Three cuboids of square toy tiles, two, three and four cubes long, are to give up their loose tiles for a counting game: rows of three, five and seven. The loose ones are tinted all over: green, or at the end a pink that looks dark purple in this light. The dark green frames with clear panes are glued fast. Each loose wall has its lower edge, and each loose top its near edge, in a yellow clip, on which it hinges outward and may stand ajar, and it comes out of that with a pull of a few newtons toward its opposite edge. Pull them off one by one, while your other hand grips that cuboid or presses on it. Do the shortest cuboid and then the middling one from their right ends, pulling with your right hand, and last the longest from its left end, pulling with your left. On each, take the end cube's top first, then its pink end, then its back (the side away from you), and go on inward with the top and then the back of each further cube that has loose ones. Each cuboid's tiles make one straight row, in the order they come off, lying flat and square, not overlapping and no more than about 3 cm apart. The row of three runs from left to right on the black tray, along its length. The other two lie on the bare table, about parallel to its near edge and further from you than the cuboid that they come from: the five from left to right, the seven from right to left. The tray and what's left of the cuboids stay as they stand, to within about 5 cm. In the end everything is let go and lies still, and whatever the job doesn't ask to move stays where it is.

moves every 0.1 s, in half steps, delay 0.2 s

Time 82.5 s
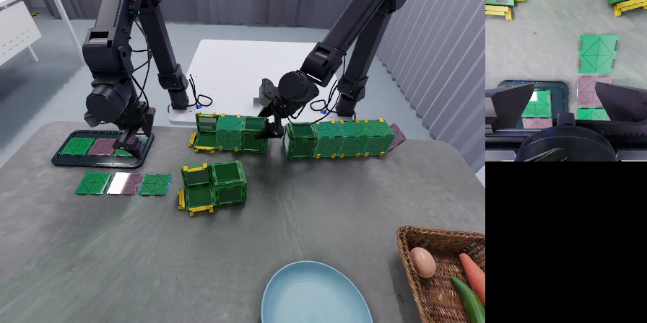C547 R434621376501600499497499400087 L511623400434575508491502400081

R566472537
R540482528
R538484528502506500500
R550482531
R566478537
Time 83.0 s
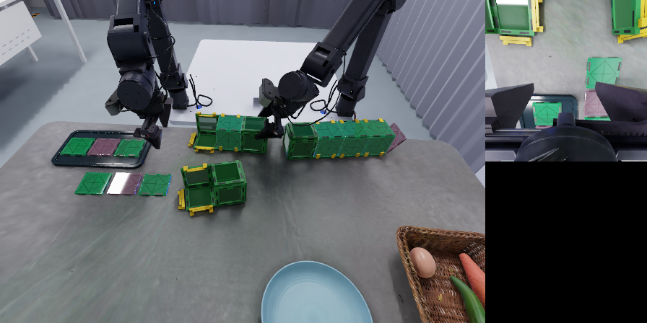C547 R446616381501600499496499400087 L511623399434575508491502400081

R539486526
R540494528
R552496531
R566496539500504500500
R537496526500506500500
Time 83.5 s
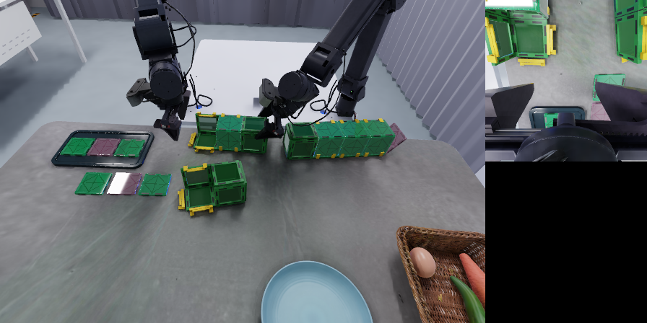C547 R458614386501600499495499400087 L511623399434575508491502400081

R539496524500506500500
R552498529
R568498536
R539500524502506500500
R539498522502506500500
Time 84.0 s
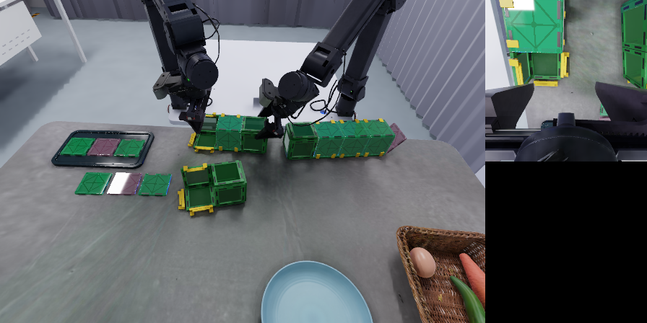C547 R472613393501600499495499400087 L511623399434575508491502400081

R551498525
R560498531
R541498522
R531504516500506500500
R527510515
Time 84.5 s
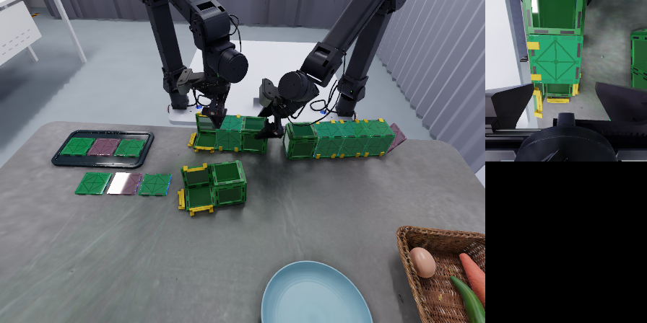C547 R484614399501600499494499400087 L511623399434575508491502400081

R525512515
R519510513
R509506510
R502508506
R498512504
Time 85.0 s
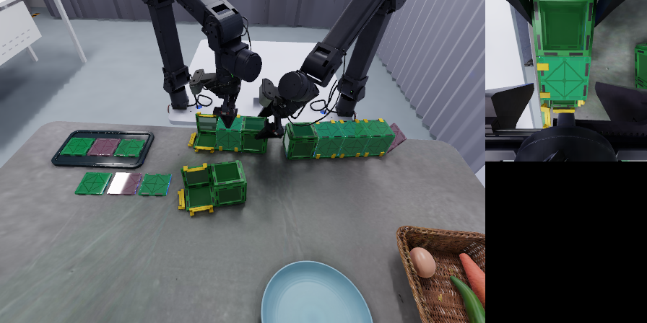C547 R491616401501600499492499400087 L511623399434575508491502400081

R498516504
R498516504
R498514504
R498508502
R496504502
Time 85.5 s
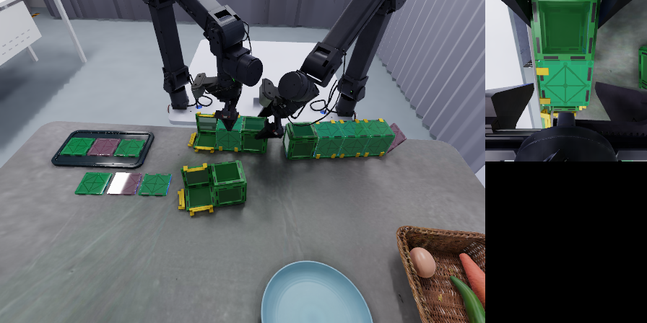C547 R491619402501600499492499400087 L511623399434575508491502400081

R496502504
R496500504
R496500504
R496500504
R496500504
R496498502
hold
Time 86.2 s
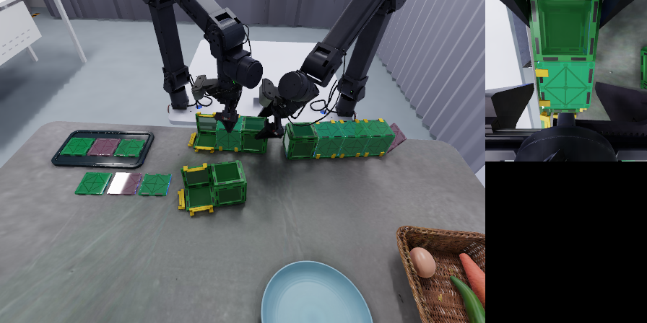C547 R491620402501600499491499400087 L511623399434575508491502400081

hold
hold
hold
R500500500502500498463
R500500500502500498463
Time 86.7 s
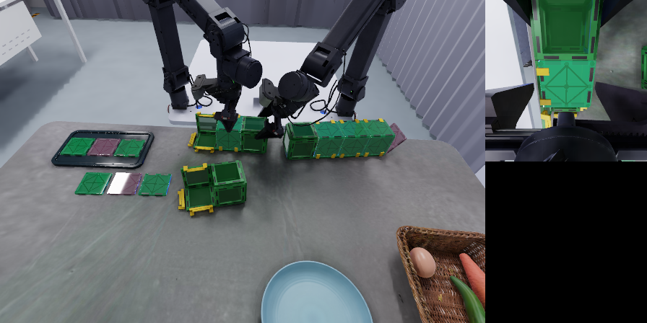C547 R491620402500600499491499400087 L511623399434575508491502400081

R502500500500500500476
R502500502500500500480
R500500500500500500480
R500500500500500500480
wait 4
R500496496492500500490
R500494494482500501490
R499492482482500501490
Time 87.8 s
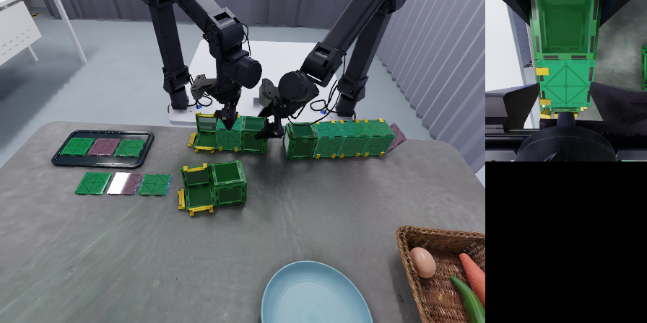C547 R491620402501600499491499400070 L511623399434575508491502400081

R498494470486500501490
R498494460492500500490
R498494454492500500490 L500500506
R498492460494500500490 L501502512
R496490466492502502490 L501502518506504500490
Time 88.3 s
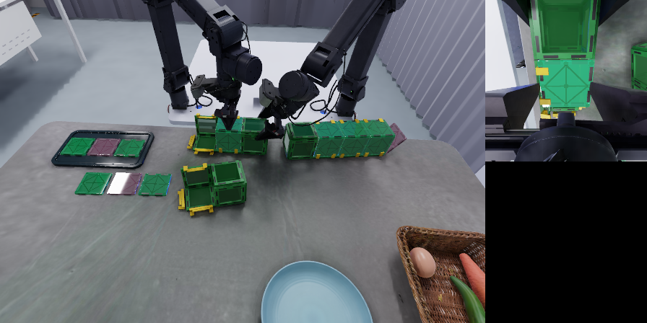C547 R490619399500600493492493401070 L511623397434575504493499400081

R488474469490502503490 L501502520506506500490
R480460469490502501490 L501502518506506500490
R456462464490500501490 L501504516504506500490
R436474469
R423488476500496504490 L497498490
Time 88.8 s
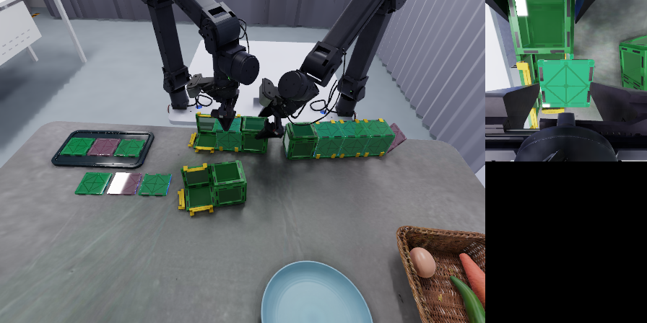C547 R488615394501600491490491401070 L511623400435575508490502400081

R447494485 L498498492
R449498485 L498498492
R439500481502496502490 L498498492
R425500474 L500498492
R447500483 L500498492
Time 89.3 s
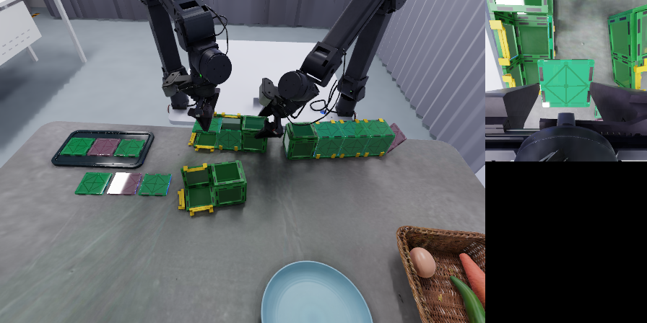C547 R476612390501600491492491401070 L511623400434575508490502401081

R449500485 L500500494
R439500479 L500498494
R425500474500496502490 L500498494
R447500481 L500500496
R449500481
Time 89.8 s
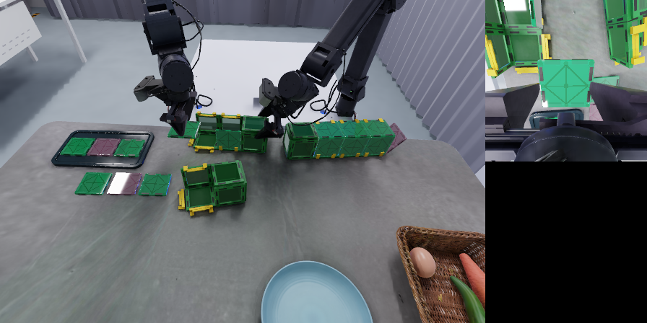C547 R458613385500600493491493401070 L511623400434575508491502400081

R439504477
R424504472500498500490
R447502477
R449508479
R441516475500496500490
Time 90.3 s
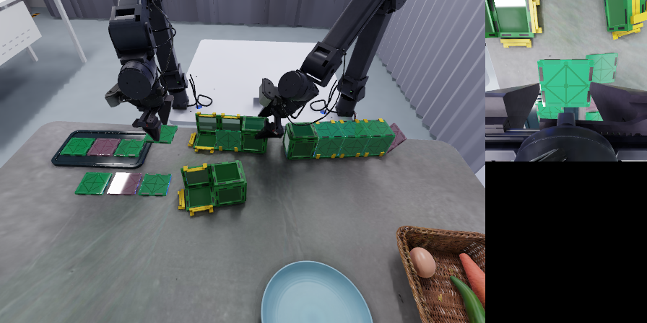C547 R444613381500600494492494401070 L511623400434575507491501400081

R428520472
R447514475
R449512475498494502490
R438516473
R426520470
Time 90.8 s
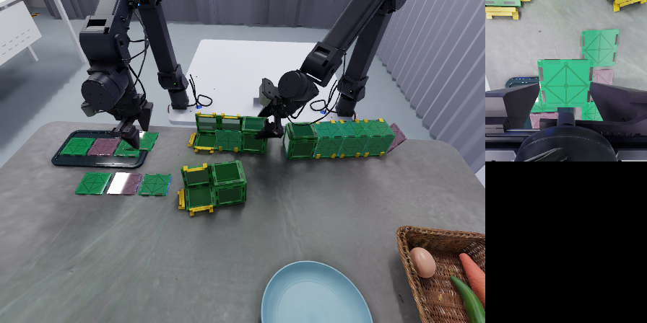C547 R431617378501600497493497400070 L511623399434575507491501400081

R445514477
R447514475
R436516473500496502490
R422522470
R443516479
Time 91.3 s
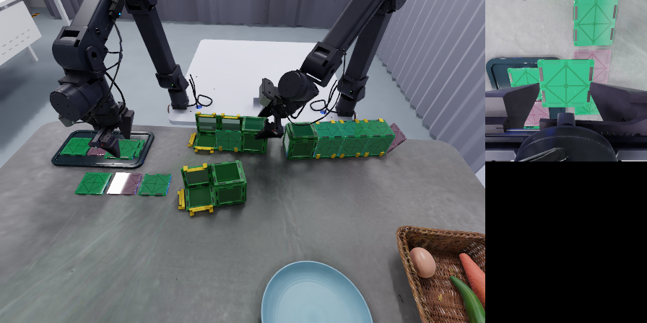C547 R418621373502600497494497400070 L511623399434575507491501400081

R445516479
R435518475
R423522474500498504490
R443516481
R445516481
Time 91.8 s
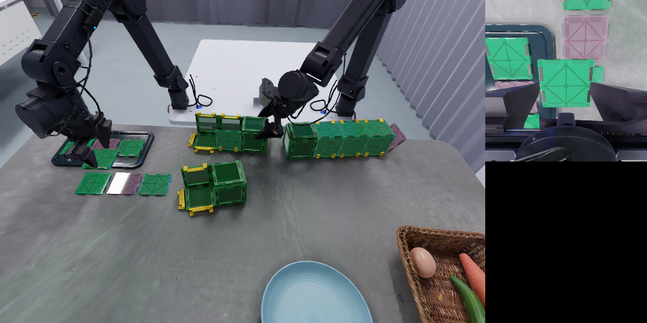C547 R403626369502600498495498400070 L511623399434575507491501400081

R435518477
R423524476502498502490
R443518483
R453520486
R457520488
